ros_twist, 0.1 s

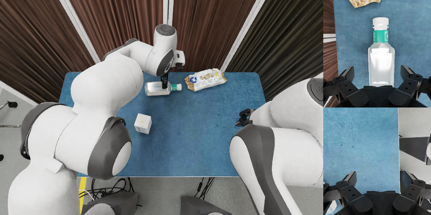R 332 -247 309, 1 0 -100, -100 1 -1, 85. L 666 24 100, 0 1 -100, -99 -15 0, 85. Camera 190 7 873, 38 2 -92, 7 -100 1

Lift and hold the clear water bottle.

right_twist: {linear: {x: 0.000, y: 0.000, z: 0.000}, angular: {x: 0.00, y: 0.00, z: 0.00}}
right_gripper: {position: 0.085}
left_twist: {linear: {x: -0.031, y: -0.028, z: -0.099}, angular: {x: 0.00, y: 0.00, z: -0.06}}
left_gripper: {position: 0.085}
